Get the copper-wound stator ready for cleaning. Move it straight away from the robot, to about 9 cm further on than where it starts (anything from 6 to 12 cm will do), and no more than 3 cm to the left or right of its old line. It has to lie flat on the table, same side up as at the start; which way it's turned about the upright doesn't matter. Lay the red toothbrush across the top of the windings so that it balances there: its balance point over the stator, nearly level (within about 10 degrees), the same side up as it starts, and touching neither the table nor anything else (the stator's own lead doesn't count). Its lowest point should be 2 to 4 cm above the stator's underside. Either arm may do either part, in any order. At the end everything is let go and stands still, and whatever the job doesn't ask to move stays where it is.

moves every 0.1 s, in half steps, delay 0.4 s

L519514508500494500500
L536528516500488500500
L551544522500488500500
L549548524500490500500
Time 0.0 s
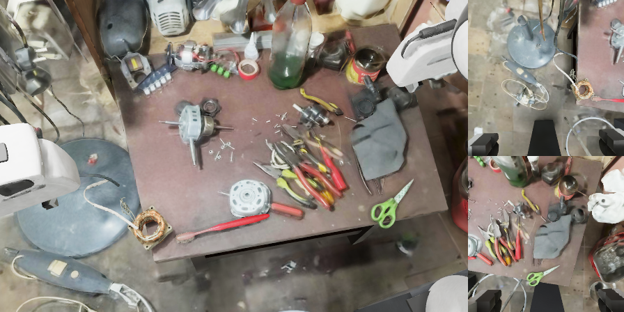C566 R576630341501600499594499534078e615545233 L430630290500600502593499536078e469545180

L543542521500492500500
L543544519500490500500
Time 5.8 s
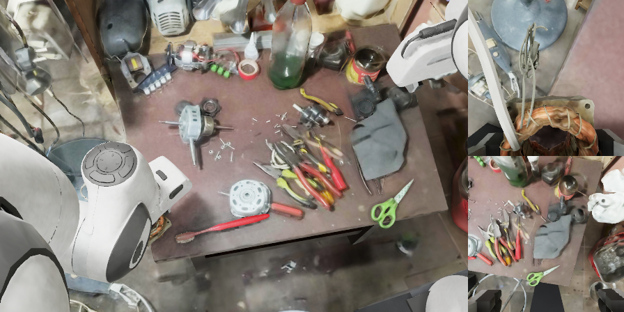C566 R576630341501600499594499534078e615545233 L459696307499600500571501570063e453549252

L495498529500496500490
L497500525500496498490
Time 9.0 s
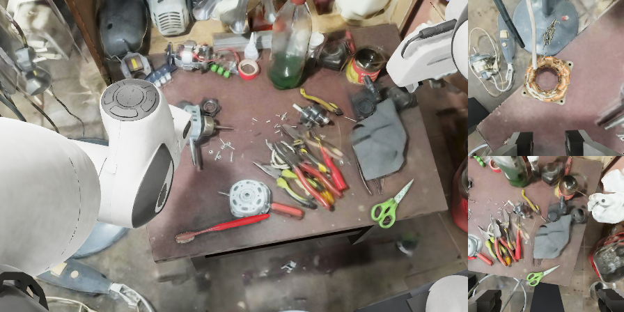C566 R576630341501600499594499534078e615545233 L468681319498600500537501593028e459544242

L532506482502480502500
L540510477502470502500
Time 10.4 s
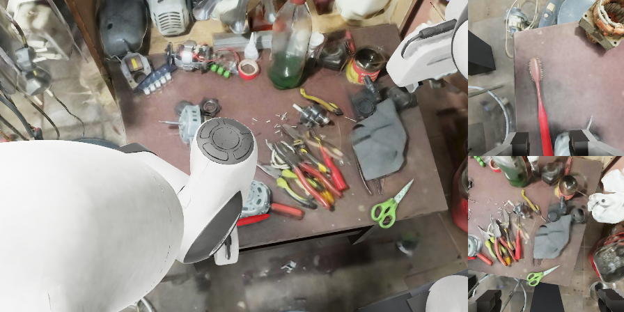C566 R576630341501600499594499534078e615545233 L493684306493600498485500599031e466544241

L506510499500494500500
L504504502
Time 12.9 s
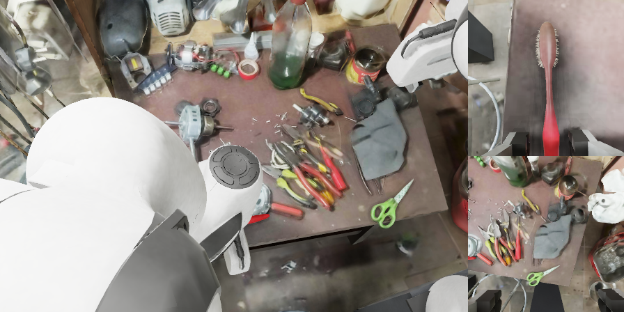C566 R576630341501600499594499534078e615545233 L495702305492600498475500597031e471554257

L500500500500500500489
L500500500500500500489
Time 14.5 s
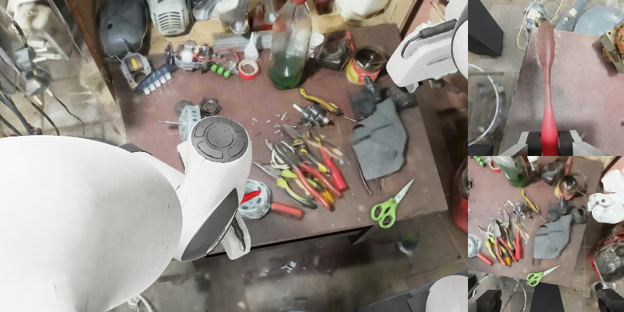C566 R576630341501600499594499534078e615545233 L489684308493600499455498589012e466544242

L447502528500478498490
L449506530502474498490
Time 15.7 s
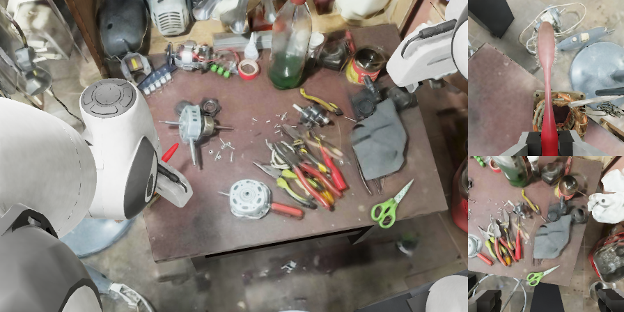C566 R576630341501600499594499534078e615545233 L459686323498600499417499555012e458548250

L498506502
L500510502
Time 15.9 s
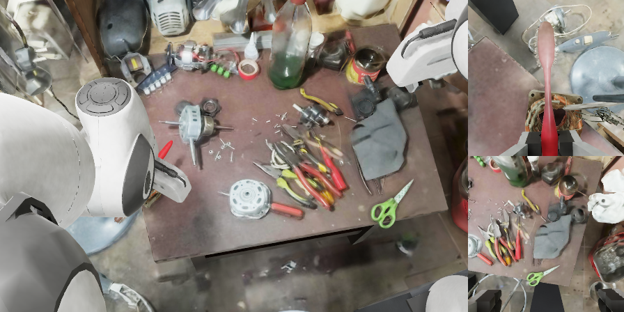C566 R576630341501600499594499534078e615545233 L457688325499600500412499548012e458549251

L500516500
L502516500
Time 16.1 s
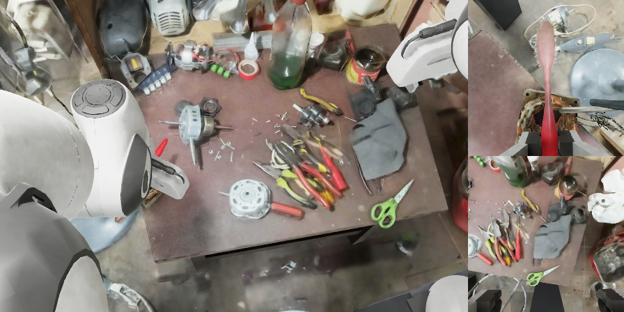C566 R576630341501600499594499534078e615545233 L456688325500600500410500544012e458549252

L502508500
hold
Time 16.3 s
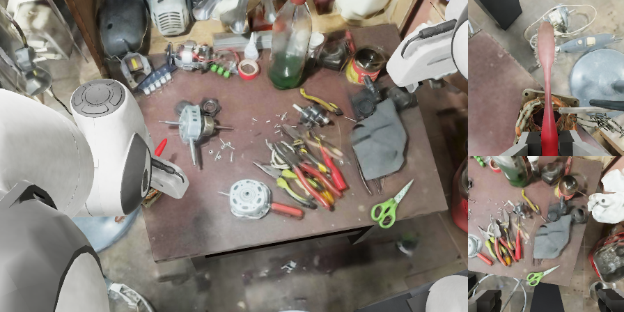C566 R576630341501600499594499534078e615545233 L456689325500600500410500544012e458550253

hold
hold
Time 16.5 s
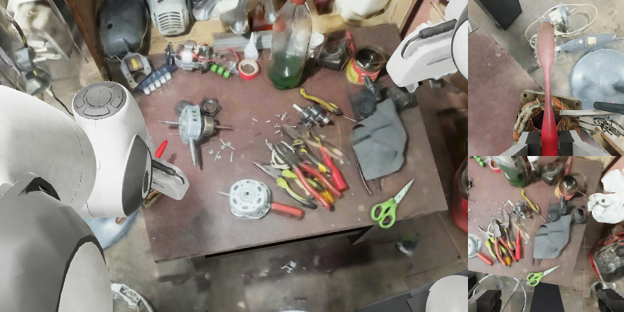C566 R576630341501600499594499534078e615545233 L456691325500600499410500544012e458551255

hold
hold
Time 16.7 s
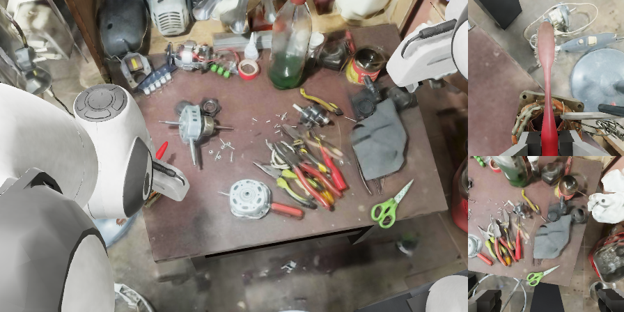C566 R576630341501600499594499534078e615545233 L456692325500600500410500544012e458551255

hold
hold
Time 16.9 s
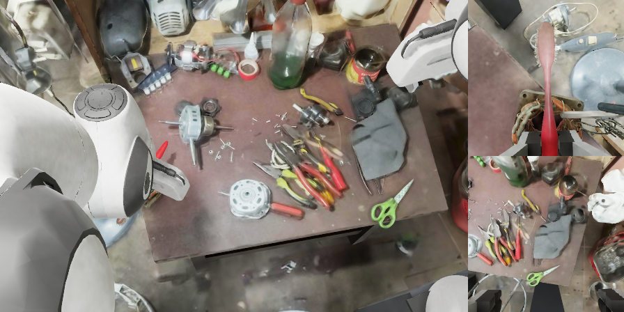C566 R576630341501600499594499534078e615545233 L456692325500600500410500544012e458551255

L500500500500500500518
L500500500500500500518
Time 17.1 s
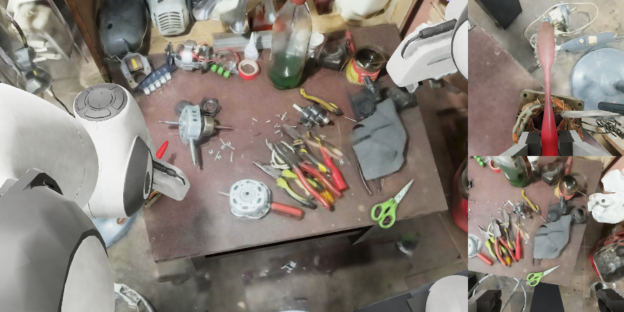C566 R576630341501600499594499534078e615545233 L456691325500600500410500544012e458551255

L500500500500500500517
hold
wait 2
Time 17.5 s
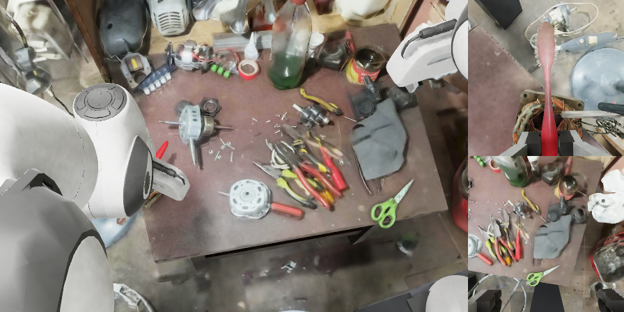C566 R576630341501600499594499534078e615545233 L456691325500600500410500544021e458551255

L500480500
L500460500
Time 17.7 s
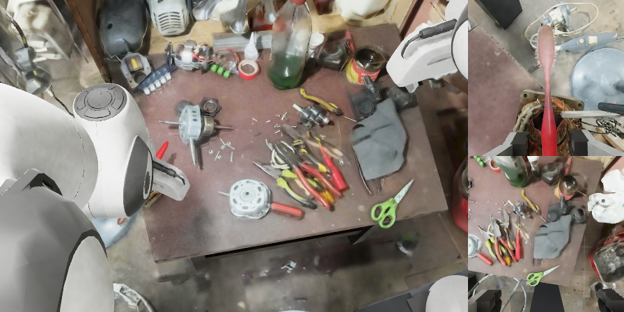C566 R576630341501600499594499534078e615545233 L456691325500600500410500544030e458551255

L500424500500500500540
L500404498500500500540
L500402498500500500534
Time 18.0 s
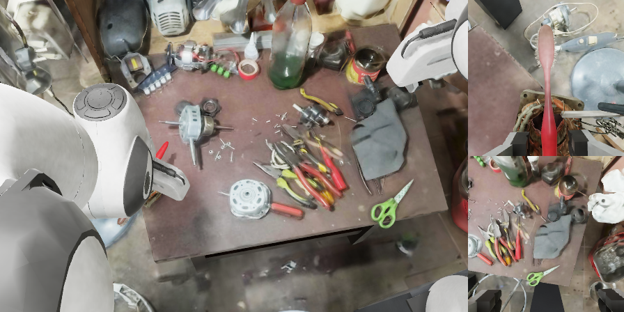C566 R576630341501600499594499534078e615545233 L456691325500600500410500544030e458550254

L500412496500500500513
L500458498500500500505
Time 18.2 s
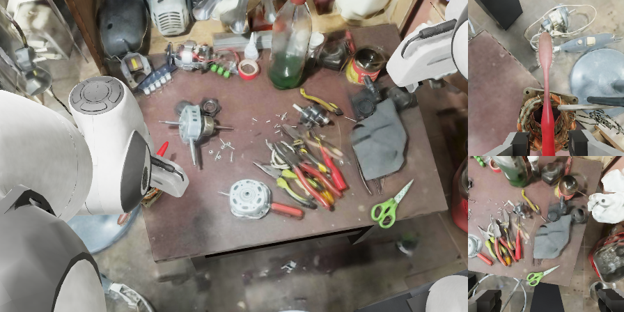C566 R576630341501600499594499534078e615545233 L456685325500600500410500544037e458548250

L500490500
L500510500
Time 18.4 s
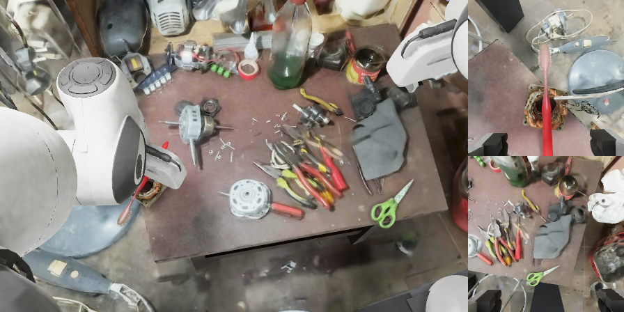C566 R576630341501600499594499534078e615545233 L456675325500600500410500544069e458544241

L500504502
hold
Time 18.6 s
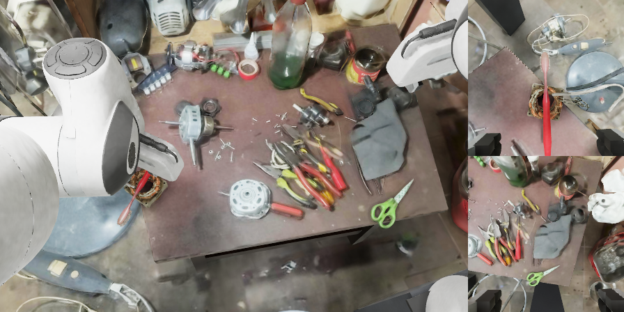C566 R576630341501600499594499534078e615545233 L456666325500600500410500544076e458542235

hold
hold
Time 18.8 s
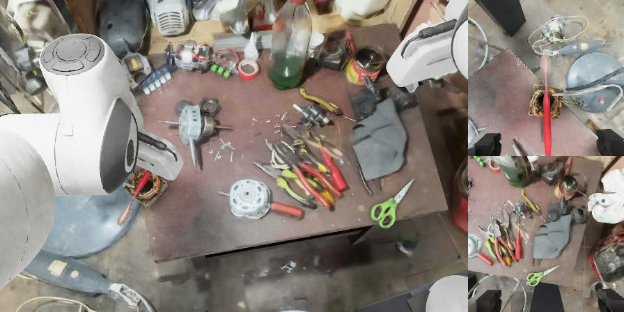C566 R576630341501600499594499534078e615545233 L456666325500600500410500544076e458541234

hold
hold
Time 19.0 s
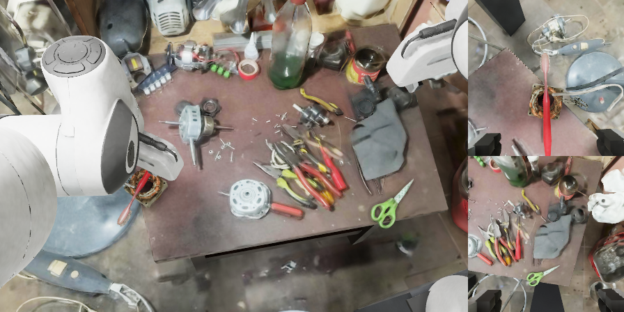C566 R576630341501600499594499534078e615545233 L456666325500600500410500544076e458541234

hold
hold
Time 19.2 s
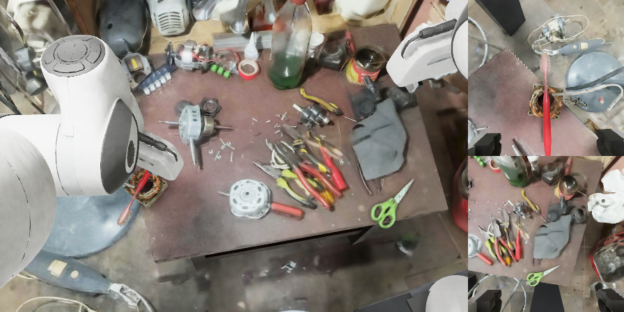C566 R576630341501600499594499534078e615545233 L456666325500600500410500544076e458541234

hold
hold
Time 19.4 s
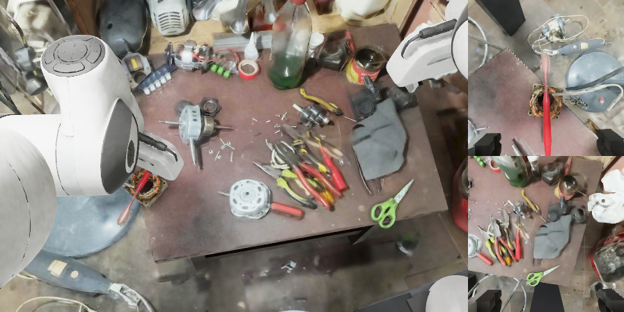C566 R576630341501600499594499534078e615545233 L456666325500600500410500544076e458541234

hold
hold
